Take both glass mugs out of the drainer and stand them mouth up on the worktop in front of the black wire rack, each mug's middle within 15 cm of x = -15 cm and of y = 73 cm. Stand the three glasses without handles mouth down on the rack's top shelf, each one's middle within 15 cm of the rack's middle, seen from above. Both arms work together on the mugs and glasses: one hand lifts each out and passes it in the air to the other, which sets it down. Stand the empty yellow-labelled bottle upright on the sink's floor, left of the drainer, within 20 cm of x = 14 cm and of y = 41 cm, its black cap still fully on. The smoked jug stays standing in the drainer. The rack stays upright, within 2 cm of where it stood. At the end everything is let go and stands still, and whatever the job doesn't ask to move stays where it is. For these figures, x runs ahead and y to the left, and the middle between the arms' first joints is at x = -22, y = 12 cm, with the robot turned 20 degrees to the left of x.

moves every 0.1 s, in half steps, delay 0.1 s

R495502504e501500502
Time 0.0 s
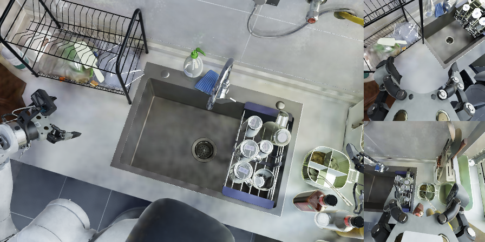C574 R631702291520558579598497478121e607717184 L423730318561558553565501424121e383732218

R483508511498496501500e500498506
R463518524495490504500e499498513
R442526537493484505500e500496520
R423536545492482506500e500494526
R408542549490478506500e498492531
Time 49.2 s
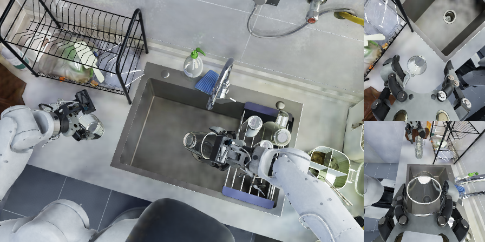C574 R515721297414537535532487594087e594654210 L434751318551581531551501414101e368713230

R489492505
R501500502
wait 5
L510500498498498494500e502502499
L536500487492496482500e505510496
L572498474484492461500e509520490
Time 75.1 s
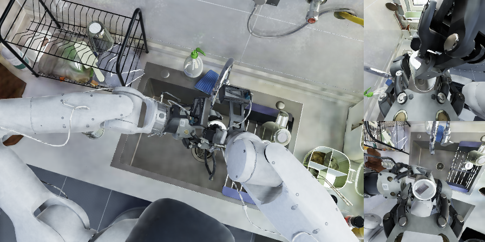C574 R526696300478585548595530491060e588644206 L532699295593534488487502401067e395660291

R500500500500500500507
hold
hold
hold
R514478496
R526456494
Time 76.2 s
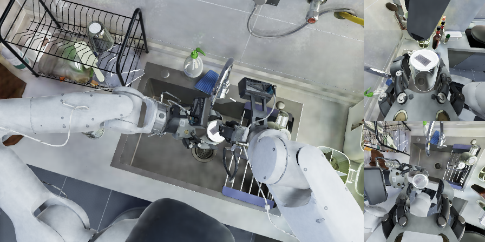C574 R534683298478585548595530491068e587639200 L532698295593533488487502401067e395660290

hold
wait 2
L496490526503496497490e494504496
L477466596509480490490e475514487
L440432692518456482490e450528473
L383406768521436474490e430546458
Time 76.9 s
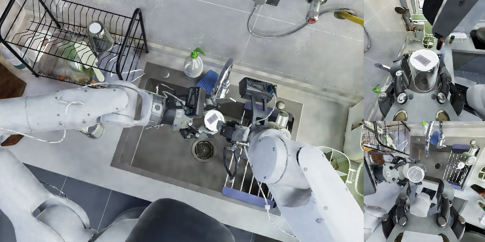C574 R535683299478585548595530491068e587639200 L528694308596529498496507400067e392662289

L410436679515456483490e455532471
L361438697514450481490e453544465
L267434752519430477490e440570449
L307454698509442481490e455556460
L278484663506442482490e461564460
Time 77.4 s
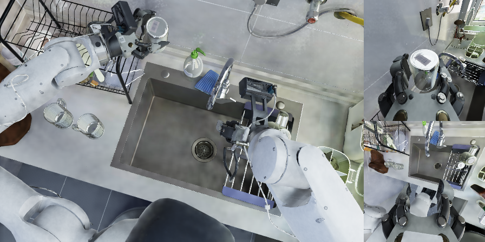C574 R535683299478585548595530491068e587639200 L485676369585507553551516416067e377677278

L192512675505428481490e461588447
L248524638499440483490e471568458
L268562588494450485490e483572466
L236588574494444485490e490586461
L290584558490454487490e494564470
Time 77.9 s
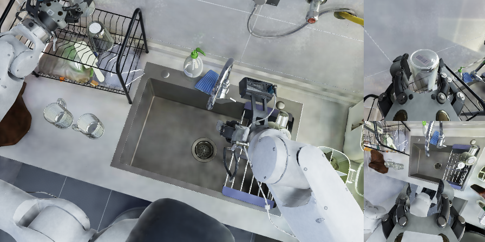C574 R535683299478585548595530491068e587639200 L429683397554498584584509446067e371691269

L345590524489468489490e500552478
L354584514492470490490e504552479
L369596509488470492490e503546481
L453538502497488497490e501518493
L494498502
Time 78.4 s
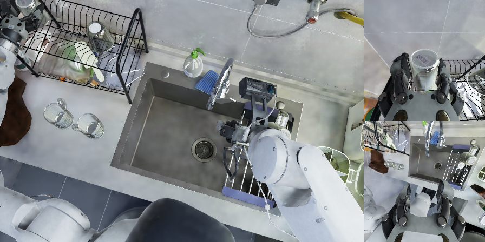C574 R535683299478585548595530491068e587639200 L391705404527503596596497473067e371705263

hold
hold
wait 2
L498520501e503504501
L498562501e504514500
L499580498e506518500
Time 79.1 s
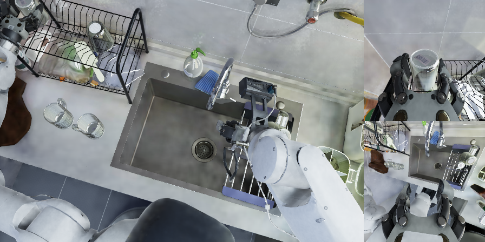C574 R535683299478585548595530491068e587639200 L391709404527501596596498473067e371706263

L501552497e504512498
L502512499
hold
hold
hold
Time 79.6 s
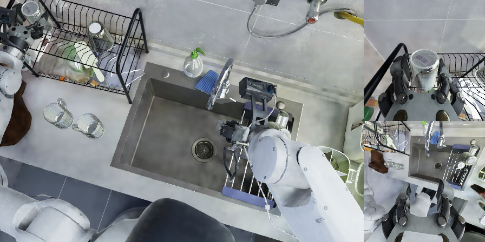C574 R535683299478585548595530491068e587639200 L391715404527502596596498473067e372708263

L500504500
L500506500
L500508500
L499508498
L497510499
L498512501
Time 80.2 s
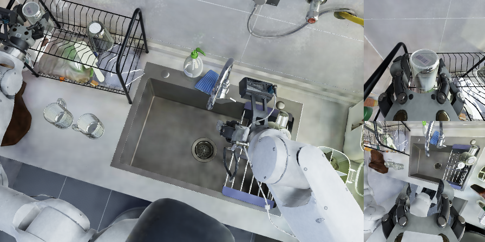C574 R535683299478585548595530491068e587639200 L391716404527502596596498473067e372708263

L498512501
L500500500
L500500500500500500490
hold
hold
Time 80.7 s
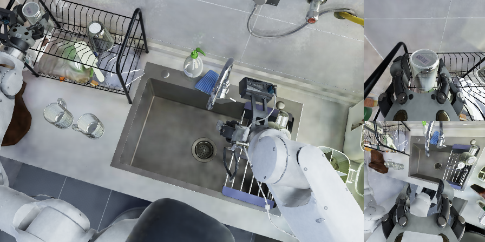C574 R535683299478585548595530491068e587639200 L391717404527501596596498473067e372709263

hold
L498502501500500500521
L498502501500500500521
L500502500500500500518
hold
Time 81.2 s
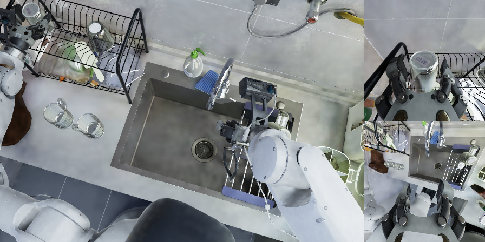C574 R535683299478585548595530491068e587639200 L390716404527501596596498473084e372709263

hold
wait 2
L499480492
L496460484
L493432464
L491420447
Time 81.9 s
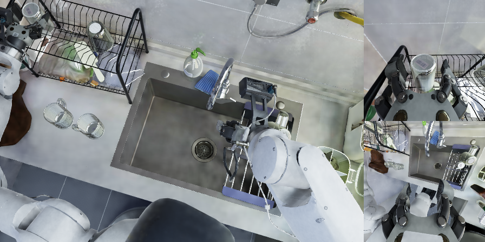C574 R535683299478585548595530491068e587639200 L390711402528502596596498472086e371709260

L493414431
L494420424
L494426424
L495430426
L497456456
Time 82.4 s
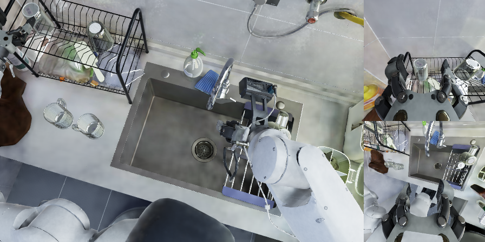C574 R535683299478585548595530491068e587639200 L389691383528502596596498472086e370714248

L498484486
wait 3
R502504504e501502502
R504518514501504502500e501504508
R510538528500510504500e502510516
R516562539496516506500e503516527
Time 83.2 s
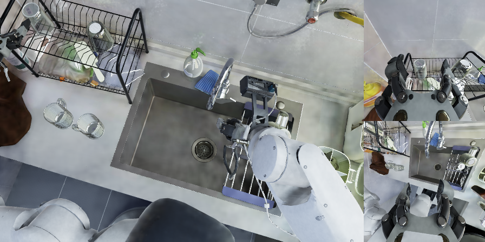C574 R535684301478584550594531489068e587640201 L389689381527501596596498473086e370715245

R525580548494520507500e502522536
R534598555494522507500e503526542
R543616556494526507500e502532547
R549634551493530503500e501536549
R557648543491534499500e498542553
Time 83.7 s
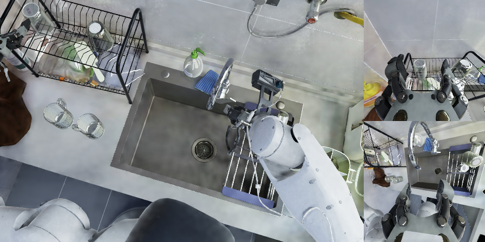C574 R545709316485584552587536467068e587647211 L389689381527501596596498473086e370715245

R563658532490534496500e497546555
R570664516488534492500e496550554
R575666503486534486500e496554552
R577662487487532484500e494556548
R576654475488528481500e494554542
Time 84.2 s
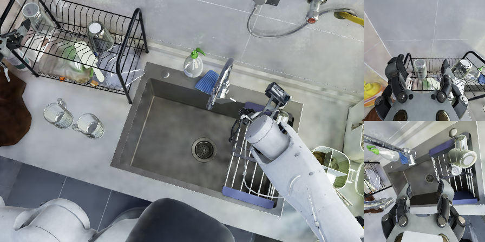C574 R563747321508588547575526439068e586658223 L389689381527501596596498473086e370715245

R573644463486524478500e492554538
R568628456486522478500e491552534
R558610452487518479500e491548530
R551590455490514480500e492542523
R539572460490510482500e492536518
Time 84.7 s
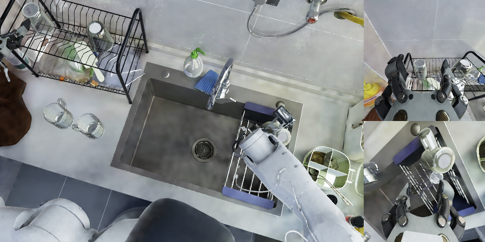C574 R580774312531588537566508425068e585668230 L389689381527501596596498473086e370715245

R530552468492506486500e493526514
R516532480495504493500e495516509
R507514491e499508503
R501504497
hold
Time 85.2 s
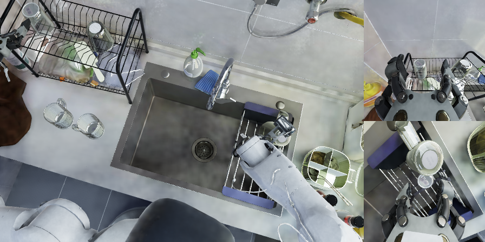C574 R585783307539586532563500422068e584674233 L389689381527501596596498473086e370715245

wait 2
R504514500500500500507
R509526501500500500507
R509534501499500498505
R505534502e475506519
R503528503e474500520
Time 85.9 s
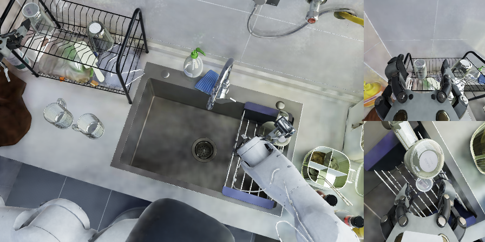C574 R587788307540586532562500422074e583676234 L389689381527501596596498473086e370715245

R505518502
R503514503
R500516500
R501516502
R501516502e487504510
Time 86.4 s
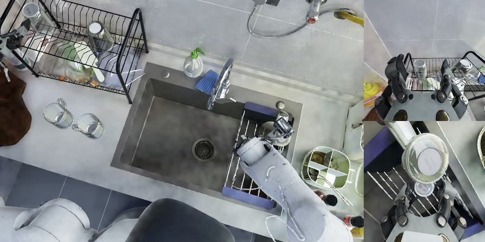C574 R588792308540586532562499422074e580678237 L389689381527501596596498473086e370715245

R501514502e485500511
R502508499
hold
hold
hold
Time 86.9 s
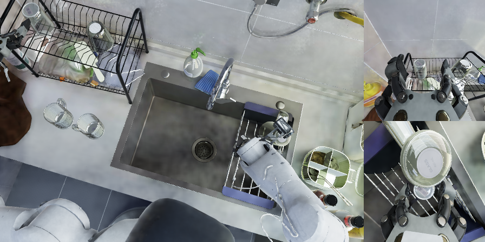C574 R588794308540586532563499422074e578679238 L389689381527501596596498473086e370715245

hold
R497502499499500503460
R498500501501500502460
R501498502500500500460
R503498501500500500460
R503498501500500500460
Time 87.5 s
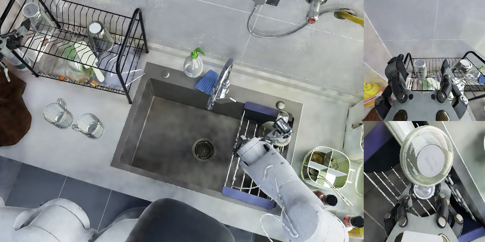C574 R588794308539586531563500422054e578678238 L389689381527501596596498473086e370715245

R501498502500500500460
R493484494
R488468486
R479430481
R474400479
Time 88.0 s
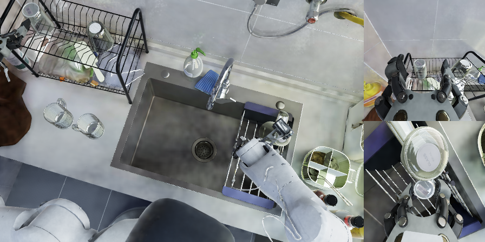C574 R586789305540587530563499422054e578672236 L389689381527501596596498473086e370715245

R481380491
R488378498e479402465
R477382501507492501490e470402460
R461386501509484501490
R439400493510478504490
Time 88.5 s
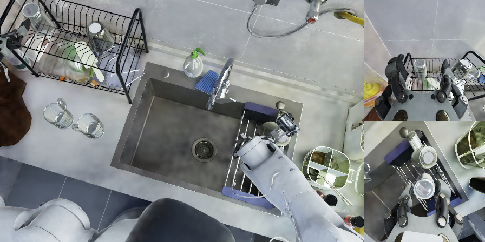C574 R579761303537586535566502425054e576651226 L389689381527501596596498473086e370715245

R426404494513474505490
R418410491514474507490e480434443
R416410492514474507490e478438442
R420410490513472505490
R418410491513472505490
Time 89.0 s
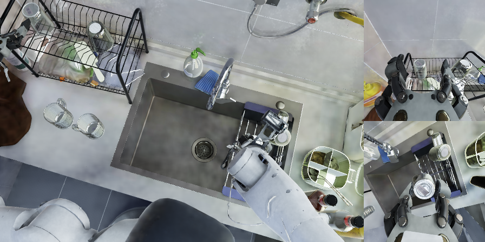C574 R560739302522583551581513443054e573636213 L389689381527501596596498473086e370715245

R419410493514474507490
R416410492514472507490
R418410491516472506490
R418408491516474506490
R427420492513476505490
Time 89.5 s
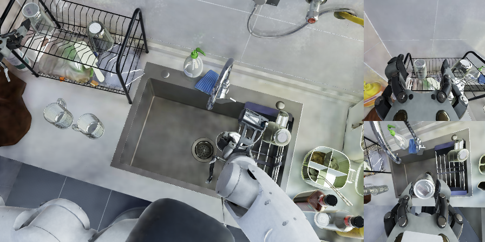C574 R539718299504577563591523465054e572629200 L389689381527501596596498473086e370715245

R436430492510480504490
R465460495506488504490
R487482499
hold
hold
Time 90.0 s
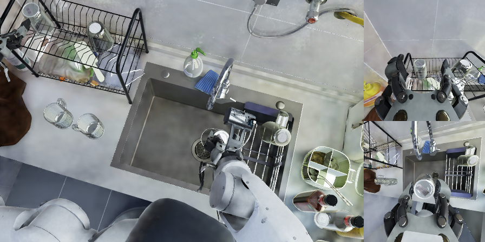C574 R531709299497574567593526475054e572627195 L389689381527501596596498473086e370715245

hold
L515492500501504502500e498494505
L558474504506514508500e494480516
L622452505509528516500e490460532
L685444496512544523500e488442548
L735446477513558527500e491426560
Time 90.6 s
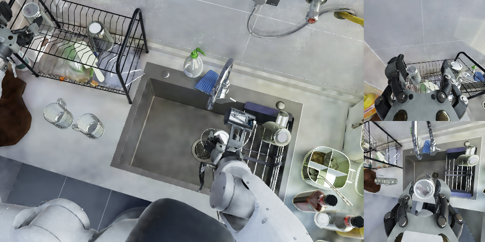C574 R531709299496574567593527475054e572627194 L405683381540499592592506460086e369709250

L770466452512568530500e498414572
L792492416511574530500e510408580
L796524378503580529500e523406586
L782554340496584528500e537408589
L750576315492582527500e552414587
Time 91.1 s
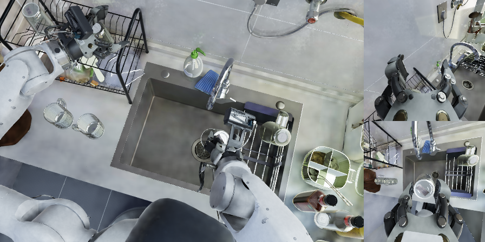C574 R531709299496574567593527475054e572627194 L481680356589510544540529413086e372687270

L709590295487580525500e561424583
L662592291483574522500e565434572
L615582309482562518500e565446562
L577570333483552516500e559460549
L548556371486540512500e548472536
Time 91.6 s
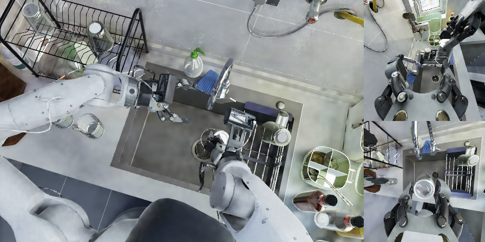C574 R531709299496574567593527475054e572627194 L519701307595527483478518404086e385672286

L524534423490522508500e531484522
L508516468495508504500e512494508
L501504493
hold
hold
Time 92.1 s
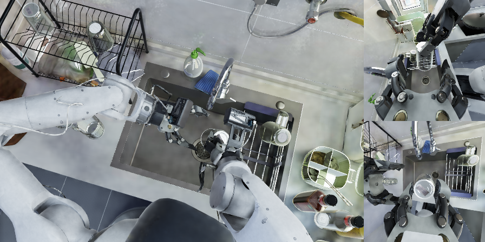C574 R531709299496574567593527475054e572627194 L522705297592530473469513406086e391668290

hold
R492484501 L515490494500502500511
R486466504 L528478490500500500511
R482448510 L538468488502500499508
R480444510 L540464487
R482454510 L533470491
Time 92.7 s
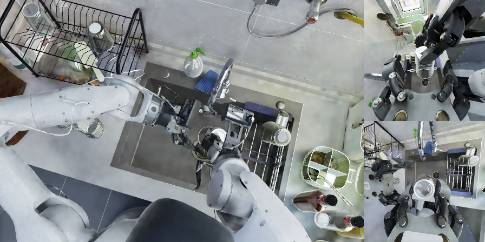C574 R528701299496575566593527476054e570626193 L528700295592529473468512406097e395665292

R485466506 L526476494
R493484503 L514486496501500502460
R497494503 L506494500501500502460
L501498502502500499460
L500498500502500499460
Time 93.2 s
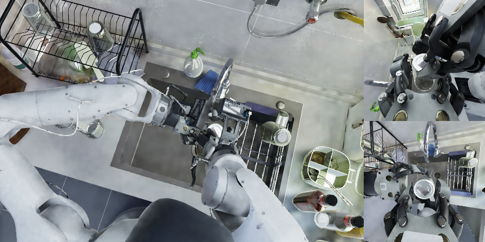C574 R526696300496574567593527476054e568625192 L532697294591530473468512406063e398662293

L500498500502500499460
L501498502500500500460
L501498502500500500460
hold
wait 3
R501502497500502500514
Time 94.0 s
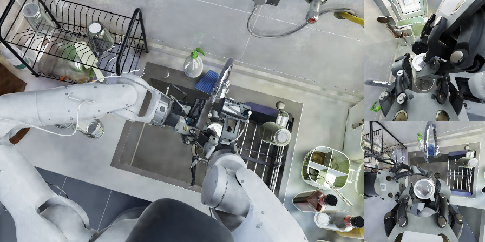C574 R526696300496574567593527476054e568625192 L532697294591530473468512406060e398662293

R501502497500500500508
R500500500499500498507
hold
hold
hold
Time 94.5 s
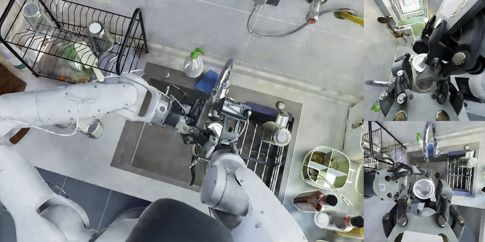C574 R526696300497574567593526475062e568625191 L532697294591530473468512406060e398662293

R511478491
R522456484
R538430482
R545416479
R530442489
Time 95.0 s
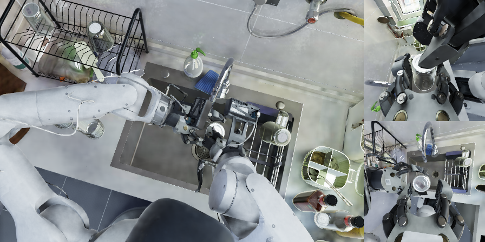C574 R532686296497575566594525475062e569624186 L532697294591530473468512406060e398662293

R513476499
R504500500
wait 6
L497496508502498499490e494502496
L486488534507490497490e481506491
L471478571515480494490e464512481
L451466605518470492490e448518470
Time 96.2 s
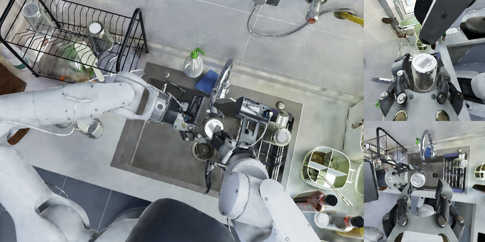C574 R533683296497574567593526475062e570624182 L529695301594529480474518405060e394664290

L428454634523462493490e437528459
L404440655526454489490e430540451
L379434666526446485490e428556443
L352434668524442484490e431572438
L328438663521438483490e439586437
